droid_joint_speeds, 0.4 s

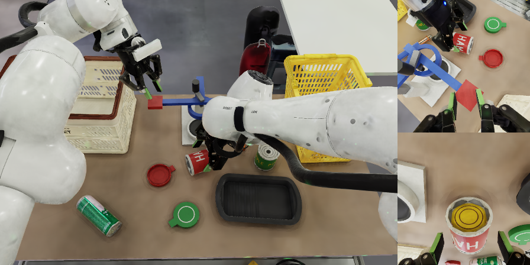R joints 20 14 12 -124 34 138 79, 446 -30 55, -15 41 -90, -94 -35 0, 88. L joints -42 40 44 -67 -53 74 131, 588 111 211, -40 -41 -82, -72 69 1, 37. Camera -10 -4 864, 57 -2 -82, -2 -100 2

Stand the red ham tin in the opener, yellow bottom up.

[0.04, 0.14, 0.03, 0.01, 0.04, 0.14, -0.03, 0.01, 0.00, 0.00, 0.00, 0.00, 0.00, 0.00, 0.00, 1.00]
